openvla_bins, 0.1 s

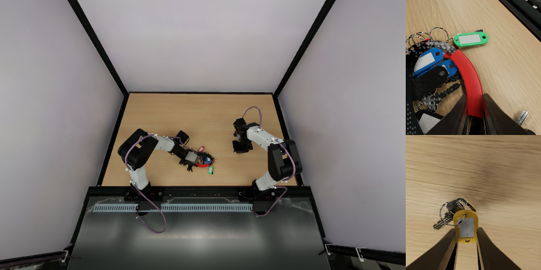R 218 100 984, 0 52 86, 99 -10 6, 21. L -38 173 980, 70 60 39, -42 78 -46, 17. Camera 950, 0 -50 -87

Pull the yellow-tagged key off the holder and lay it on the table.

131 118 133 128 128 128 0 128 128 128 128 128 128 0
